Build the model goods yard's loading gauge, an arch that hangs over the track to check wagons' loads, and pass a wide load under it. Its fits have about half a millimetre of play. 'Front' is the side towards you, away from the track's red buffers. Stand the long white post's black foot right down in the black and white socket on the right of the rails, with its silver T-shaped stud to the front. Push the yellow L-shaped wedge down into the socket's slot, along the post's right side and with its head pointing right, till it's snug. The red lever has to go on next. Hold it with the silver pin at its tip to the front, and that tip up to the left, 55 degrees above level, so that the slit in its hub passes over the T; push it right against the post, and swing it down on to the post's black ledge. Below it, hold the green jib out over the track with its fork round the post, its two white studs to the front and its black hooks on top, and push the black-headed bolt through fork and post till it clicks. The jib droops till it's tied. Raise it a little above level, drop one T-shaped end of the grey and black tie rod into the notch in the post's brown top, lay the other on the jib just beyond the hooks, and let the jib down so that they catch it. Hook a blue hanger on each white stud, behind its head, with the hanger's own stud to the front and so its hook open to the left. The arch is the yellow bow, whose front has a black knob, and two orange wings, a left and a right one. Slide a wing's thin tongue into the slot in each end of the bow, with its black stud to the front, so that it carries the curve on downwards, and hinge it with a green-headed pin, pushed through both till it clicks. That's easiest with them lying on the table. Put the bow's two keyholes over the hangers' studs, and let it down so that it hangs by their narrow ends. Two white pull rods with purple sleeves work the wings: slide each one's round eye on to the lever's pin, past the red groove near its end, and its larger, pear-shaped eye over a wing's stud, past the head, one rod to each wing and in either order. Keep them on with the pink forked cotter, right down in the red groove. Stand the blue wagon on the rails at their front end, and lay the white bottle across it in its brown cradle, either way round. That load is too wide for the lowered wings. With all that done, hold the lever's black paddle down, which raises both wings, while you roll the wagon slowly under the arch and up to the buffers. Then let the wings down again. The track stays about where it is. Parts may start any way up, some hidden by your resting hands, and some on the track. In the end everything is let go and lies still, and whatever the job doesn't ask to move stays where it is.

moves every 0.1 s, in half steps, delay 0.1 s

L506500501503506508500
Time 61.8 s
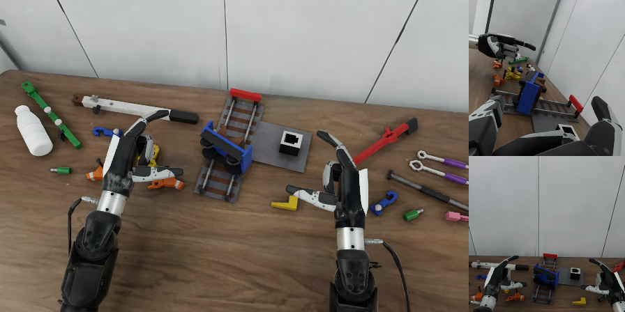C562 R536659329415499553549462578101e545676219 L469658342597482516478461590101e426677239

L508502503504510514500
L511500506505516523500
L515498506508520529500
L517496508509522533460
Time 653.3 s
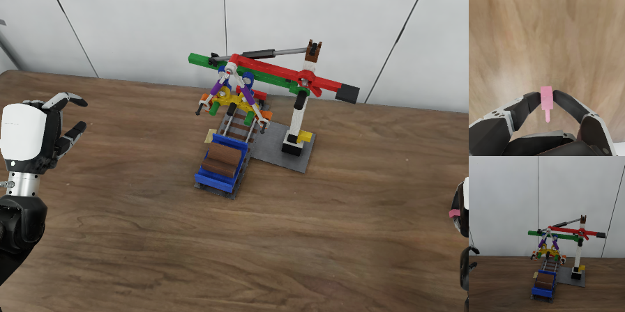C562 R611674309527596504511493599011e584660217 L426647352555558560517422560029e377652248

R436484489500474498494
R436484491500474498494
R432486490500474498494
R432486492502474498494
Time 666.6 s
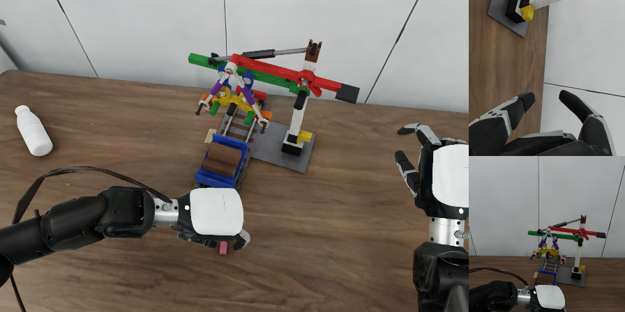C562 R577642330485559579499420560028e584661217 L496681295501596471599496490030e400642278

hold
L497498507
L499498504
L499498504
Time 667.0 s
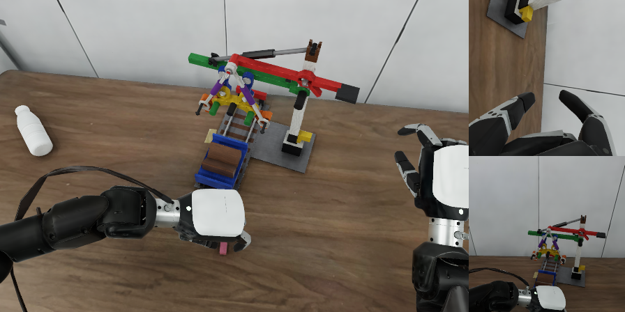C562 R577642329485559579500420560028e582662217 L496682295501596472599496489030e400641279

hold
hold
hold
hold
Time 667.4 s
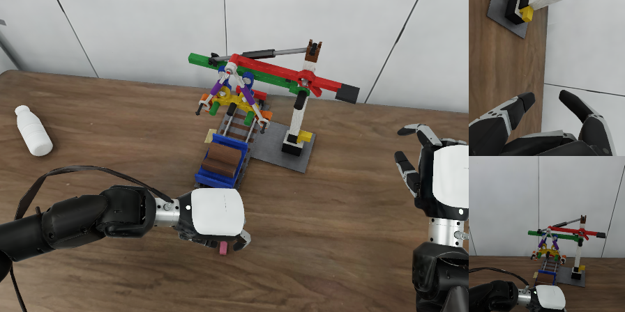C562 R577642329485559579500420560028e582662217 L496681295501596472599496489030e400641279

L496510499
L492522499500498500500
L490532499
L490538499500496502500e493500497
L493532497e494492503
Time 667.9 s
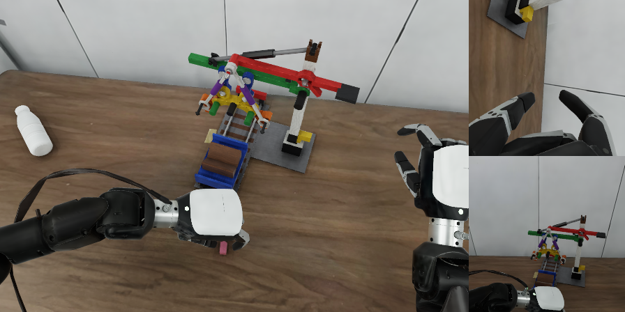C562 R577642329485559579500420560028e582662217 L496685295503596471599494491030e399641279

L494528499
L497520505
L499516504
L500510500500500500487
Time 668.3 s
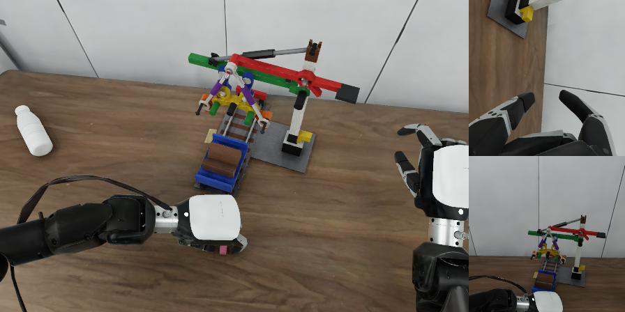C562 R577642329485559579500420560028e582662217 L495689296502596472600496492030e399641279

L500506498500500500487e499484510
L500506498500502500481e500480514
L496506501500502502485
L499504504500500502492
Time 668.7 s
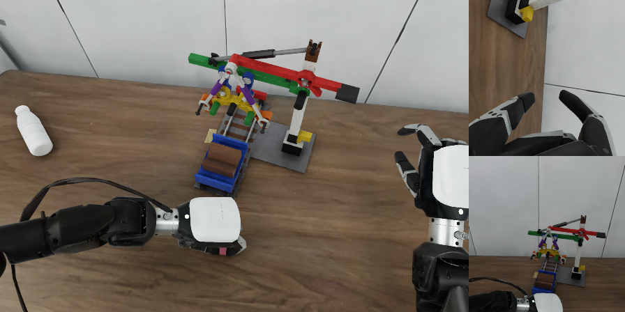C562 R577642329485559579500420560029e582662217 L495690295502596471599495491011e399639280

L500502502500500502492
L500502498500500500492
L502500498e501484510
L500492498e500478514
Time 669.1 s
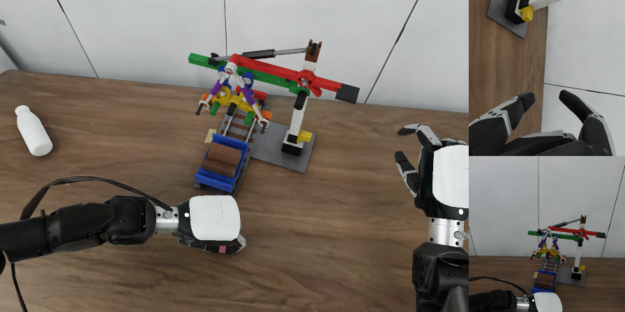C562 R577642329485559579500420560029e582662217 L495690295503596471600495492011e399638280

L496486499503502504492
L499466496
L501452490
L502448488
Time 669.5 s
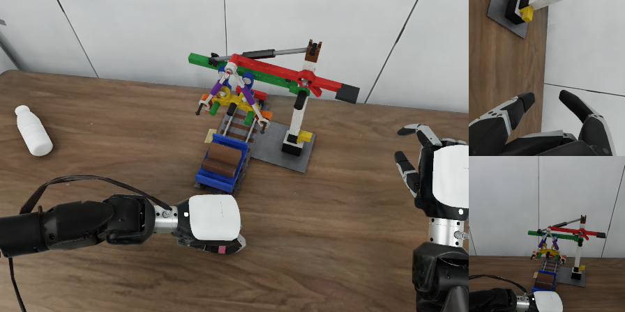C562 R577642329485559579500420560029e582662217 L494686294501596471600497491011e398634282

L500450488
L501468494
L502486498
hold
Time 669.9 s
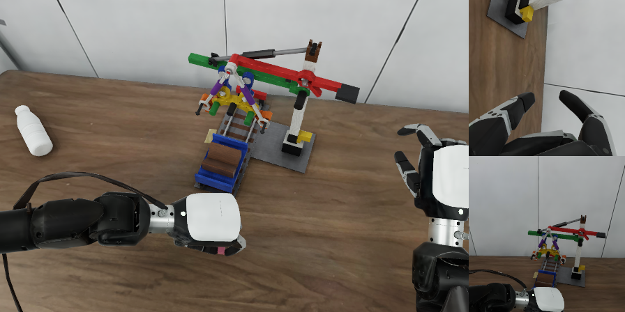C562 R577642329485559579500420560029e582662217 L494680293501596472599496491011e397632283

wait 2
L500486502493494495492
L501472508484490490492
L501460518480484487492
L499452522478482485492
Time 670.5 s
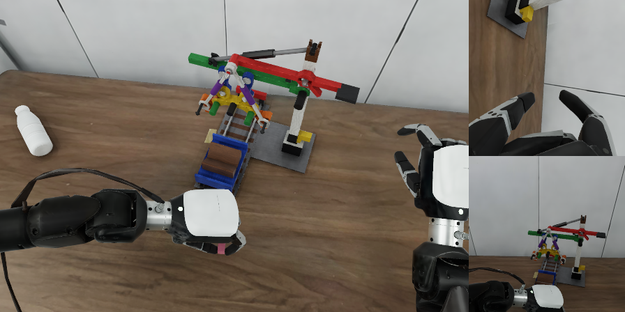C562 R577642329485559579500420560029e582662217 L495676293506593464600492496011e396631283

L500448526475480483492
L498448529475478481492
L499448535475476481492
L499450536473478484492
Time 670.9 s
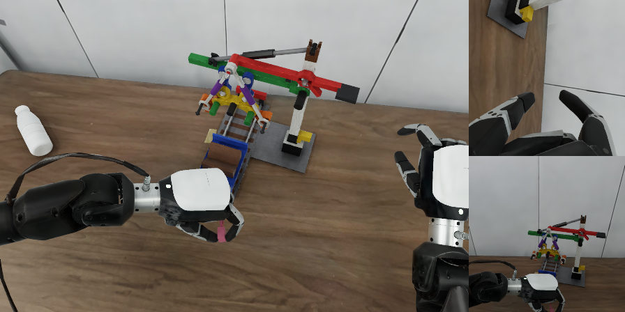C562 R577642329485559579500420560029e582662217 L495666296522583449598481511011e393630282

L500450544473478484492
L499450551475478483492
L500450555473476484492
L500450555473476484492
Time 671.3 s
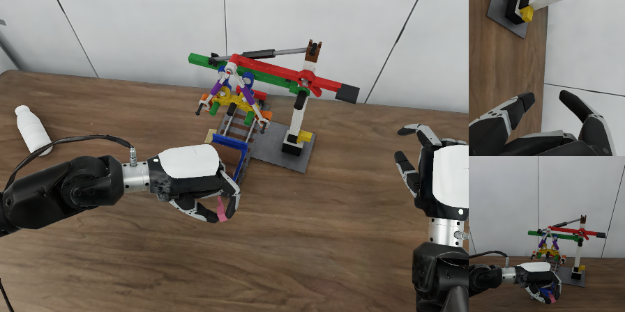C562 R577642329485559579500420560029e582662217 L496654304542565437591473532011e392629281

L500450555473478484492
L502448552473478484492
L502448554473478484492
L505446552473478482492
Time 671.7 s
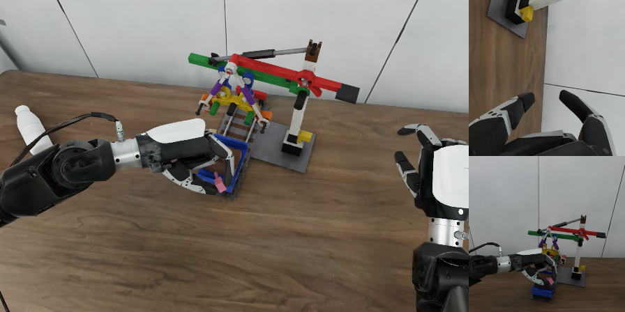C562 R577642329485559579500420560029e582662217 L496645313556549433583471549011e392629282

L505448550473478482492
L507448549473480484492
L507446551473478484492
L507444551475478481492
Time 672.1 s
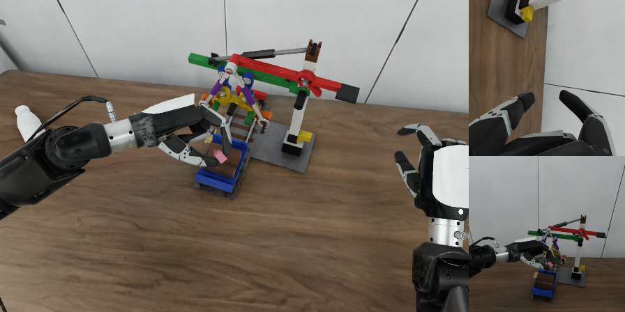C562 R577642329485559579500420560029e582662217 L496635322570527434572475565011e394629283

L507444549475480481492
L505444552473480482492
L506444558473478484492e513468520
L509444561473478484492e513460522
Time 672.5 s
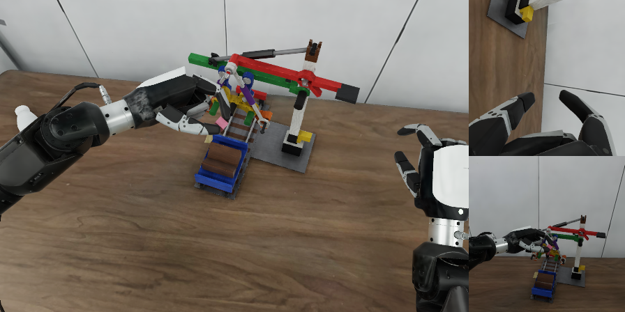C562 R577642329485559579500420560029e582662217 L497622333582500443556482581011e397627285

L506448570476478487492
L502450583474476486492
L506450580473476484492
L511446575475478483492e530452526
